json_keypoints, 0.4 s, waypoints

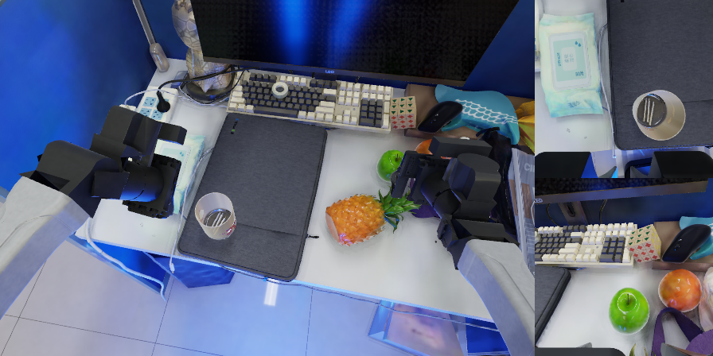R 557 -235 111, 84 21 -50, 16 -98 -13, 74. L 364 227 184, 41 -7 -91, -10 -99 3, 14. Camera 159 -20 763, 47 12 -88, 20 -98 -2
{"right": {"points": [456.1, -260.2, 171.1, 549.2, -189.4, 116.9, 564.7, -281.4, 105.0]}, "left": {"points": [315.7, 235.0, 293.1, 362.6, 210.1, 184.1, 366.0, 243.9, 183.2]}}

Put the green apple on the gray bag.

{"right": {"points": [460.2, -262.2, 171.2, 553.4, -190.8, 118.2, 569.8, -282.6, 106.5]}, "left": {"points": [262.5, 314.4, 303.2, 340.0, 299.2, 211.2, 339.1, 333.0, 211.1]}}
